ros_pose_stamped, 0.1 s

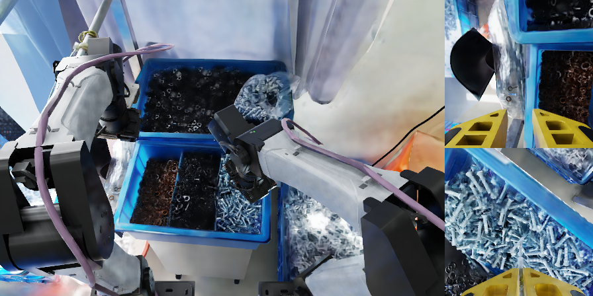R 232 -49 87, 26 -4 -96, -82 -54 -20, 3. L 320 234 144, 22 15 -96, -5 -99 -16, 19. Camera -87 9 710, 55 0 -83, 0 -100 0
right_pose: {position: {x: 0.2322, y: -0.0487, z: 0.0871}, orientation: {x: -0.868, y: 0.478, z: -0.127, w: 0.044}}
right_gripper: {position: 0.0027}
left_pose: {position: {x: 0.3198, y: 0.2344, z: 0.1443}, orientation: {x: -0.990, y: 0.033, z: -0.111, w: 0.078}}
left_gripper: {position: 0.0194}

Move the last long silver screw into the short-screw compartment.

right_pose: {position: {x: 0.2045, y: -0.0530, z: 0.0719}, orientation: {x: -0.863, y: 0.487, z: -0.133, w: 0.030}}
right_gripper: {position: 0.0000}
left_pose: {position: {x: 0.3195, y: 0.2344, z: 0.1445}, orientation: {x: -0.990, y: 0.032, z: -0.110, w: 0.078}}
left_gripper: {position: 0.0189}
